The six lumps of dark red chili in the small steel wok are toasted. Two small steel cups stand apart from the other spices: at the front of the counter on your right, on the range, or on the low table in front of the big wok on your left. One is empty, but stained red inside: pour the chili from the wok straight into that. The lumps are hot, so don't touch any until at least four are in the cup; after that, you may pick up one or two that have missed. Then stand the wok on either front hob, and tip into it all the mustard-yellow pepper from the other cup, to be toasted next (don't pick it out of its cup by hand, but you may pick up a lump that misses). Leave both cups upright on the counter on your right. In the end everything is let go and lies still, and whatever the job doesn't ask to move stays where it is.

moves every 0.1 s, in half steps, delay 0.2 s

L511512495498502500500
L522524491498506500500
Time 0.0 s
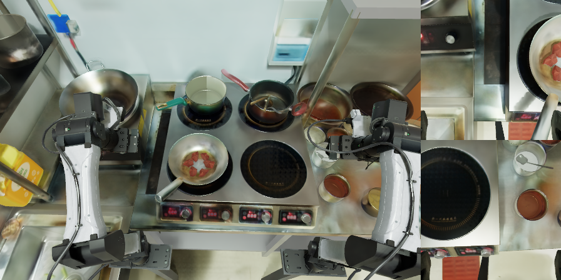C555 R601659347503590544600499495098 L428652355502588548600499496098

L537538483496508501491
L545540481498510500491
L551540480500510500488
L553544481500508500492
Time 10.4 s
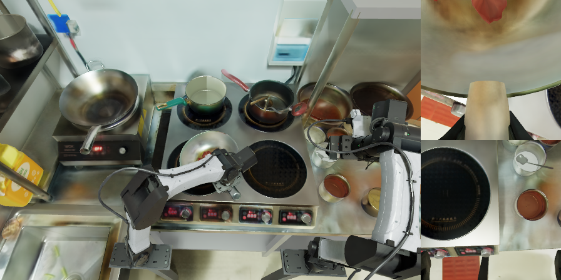C555 R601659347503590544600499495098 L512708346507597525588482545026

L417548488500498545490
L417546487498498546490
L417544487496498546490
L418542484496498546490
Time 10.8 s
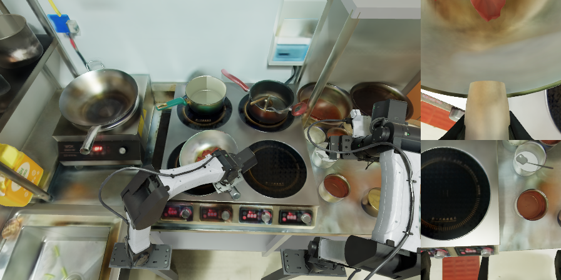C555 R601659347503590544600499495098 L512709347506596527588482545026

L418542484496498546490
L420538482496498544490
L428528482492498537490
L442518481492498528490
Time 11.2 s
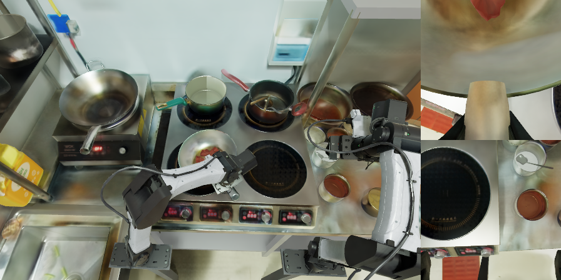C555 R601659347503590544600499495098 L509712348499595530589487544026

L452512478491500523490
L460506478490498519490
L467502481491498514490
L476500483492498510490
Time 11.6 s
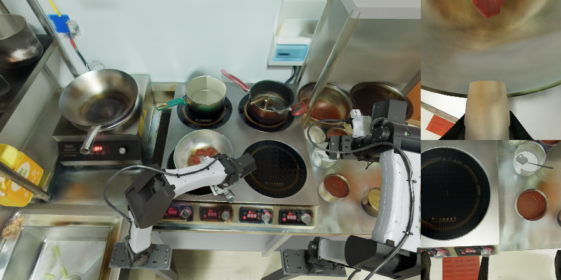C555 R601659347503590544600499495098 L506714347493595529590493544026

L485500489494498508490
L492498494
L497498495
hold
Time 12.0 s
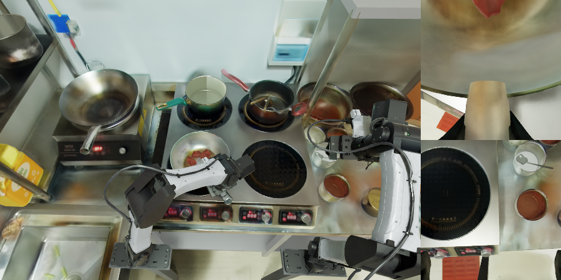C555 R601659347503590544600499495098 L503714345488596527589499545026

hold
hold
hold
hold
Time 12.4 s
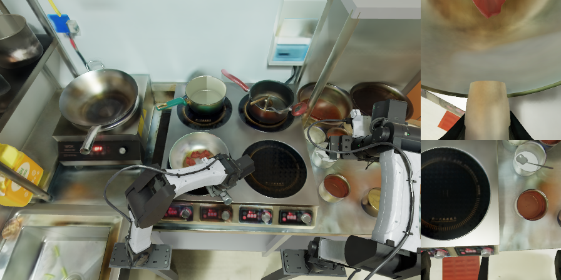C555 R601659347503590544600499495098 L502714345487596527589499545026

hold
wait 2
R483502498 L502500500500502498529
R469506497500496498500 L502500500500502498529
R445510494500494498495 L502500501500502498524
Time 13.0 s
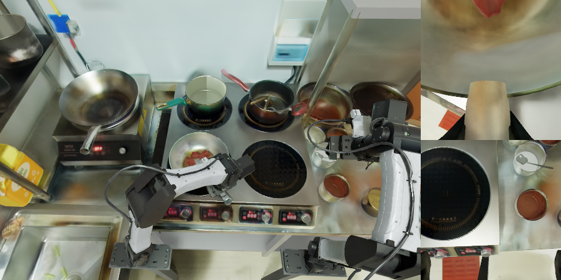C555 R600659347503590544600499495098 L502714345487596526589500545029

R436510490500496498495 L509500504
R429510488501496498493 L511484502
R427510488503498497500 L512468499
R425514489501500498494 L514446497503502495500
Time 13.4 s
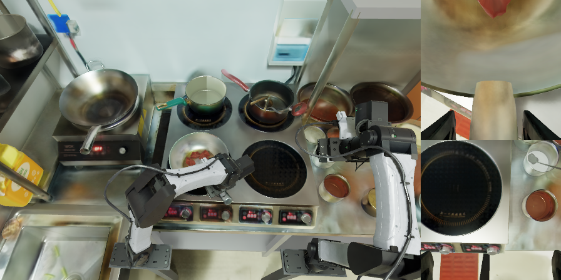C555 R589661346500590543600498504092 L501714345486596525589501545053

R426514491501502496500 L513432493503502495500
R427514494501502496494 L498420490509514494500
R429516494503502495500 L485410487513526493500
R431520495503504495494 L464406488519538492500
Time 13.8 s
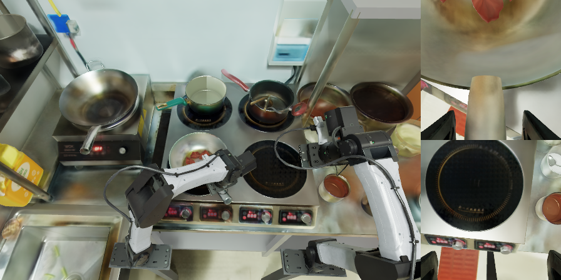C555 R573663344498590543599496512084 L503706345488596527590499544053

R432522497501504496500 L451412491523546493500
R430524500501502496494 L440430498526548496500
R429526502501502496500 L440440508528548496500
R426530501499500496494 L441446518528546496500
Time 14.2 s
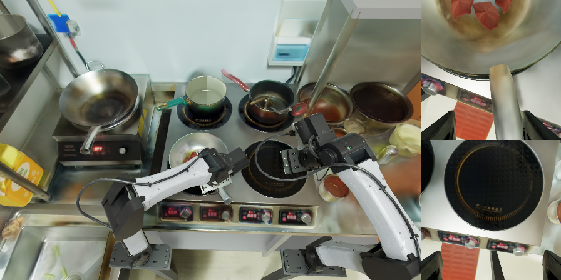C555 R561666342498590543598494517078 L496694341498594534596493527053

R427530503499500496500 L441448520528546496500
R427532503499500496494 L443450519528546496500
R427532503499498496500 L442454517526546496500
R425532503501496496494 L444458515523546495500
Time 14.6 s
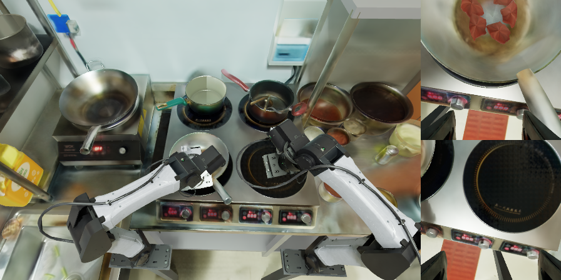C555 R546671341497591541597493524070 L481686342506590544599490506053

R425532503501496496500 L446460515523546495500
R423532506500496498494 L448464514521546495500
R423532506500494500500 L452466513521548495500
R422530508500494502500 L452468513522548497495
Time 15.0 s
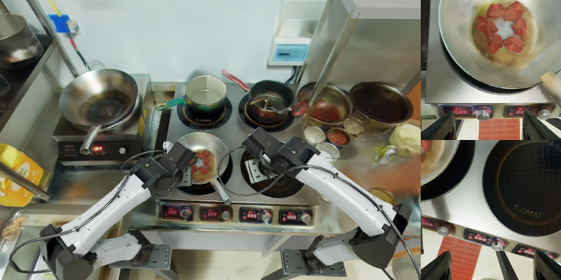C555 R536677340497592538595491530064 L468682343513587548599489493053

R421532506499492502500 L454468513522548497495
R419534506497492503500 L454468513522548497495
R419540506495490505500 L454470513522550497500
R421544504493488506500 L455472510522550497500
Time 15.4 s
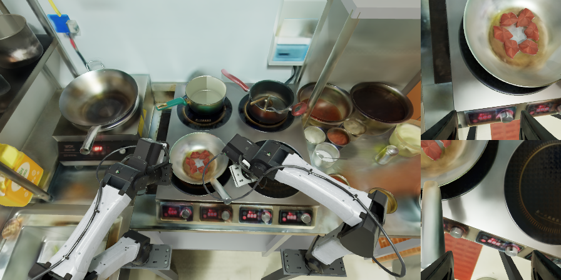C555 R524683340496593536593491535062 L455678344519584551598490480049

R420548502491488506500 L457470510522552497500
R423552504491486506500 L460466511526552498500
R425556503490486509500 L458460514528552498500
R439556502491486506500 L459456516531552499500
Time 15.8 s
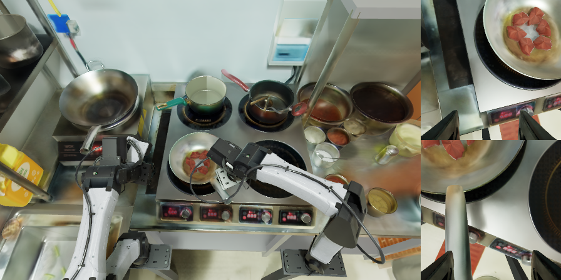C555 R512693341492595531591494541062 L440677345526582551594489468048

R451554503491488506500 L459456518531550499500
R467540499495490503500 L483462516529544500500
R481528496496492501500 L487466515527540500500
R491520496496494499500 L489468513525534500500
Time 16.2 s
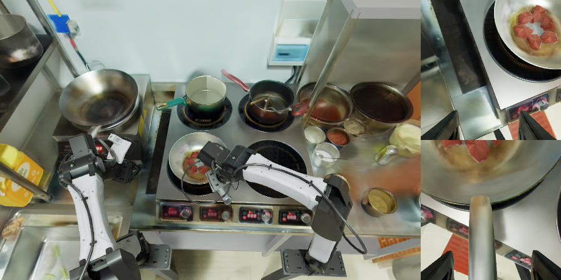C555 R505698342487595528589498545062 L430675346533579551590490457048

R496516493 L479466515525528500500
R498516492 L483470514523524501500
R501516494 L491472512520522499500
R501516494 L495474514520520499500
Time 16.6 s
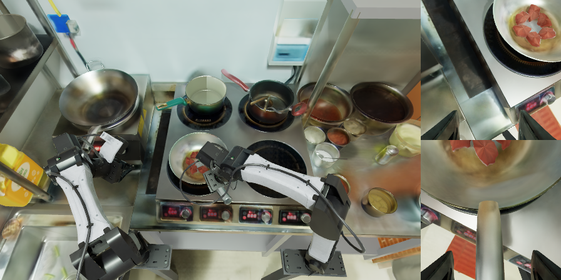C555 R504699342486595528588500547062 L425673347539577550584492446048

R501516494 L495474514520518499500
R503512495 L495476514518514500500
R503506495 L493476514518514498500
L491476516518512498500
